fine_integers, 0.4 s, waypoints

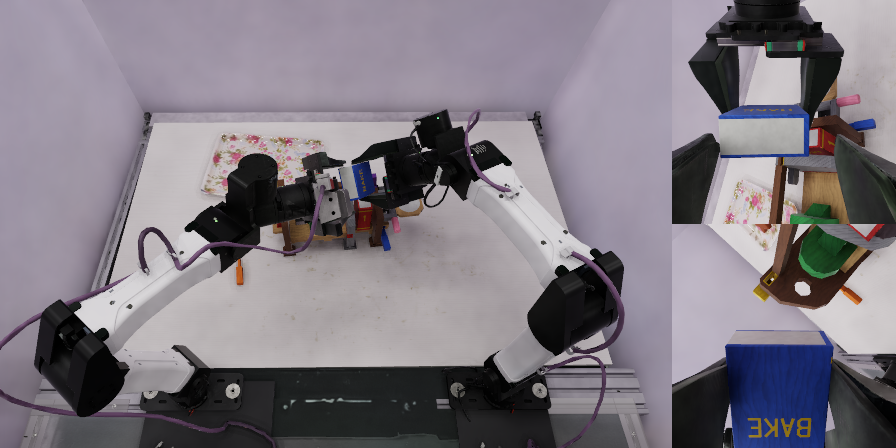R 343 -36 262, 42 57 -70, -75 -22 -63, 62. L 288 2 304, 38 -91 -17, -77 -21 -61, 86. Camera -189 24 952, 53 -1 -85, 0 -100 0
34261,-3580,26230,-19877,12544,-679,6203,28810,180,30356,13200,-17373,17810,8578

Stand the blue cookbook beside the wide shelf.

34319,-3600,26089,-19914,12567,-652,2104,29422,-710,30942,13195,-17266,18049,8586
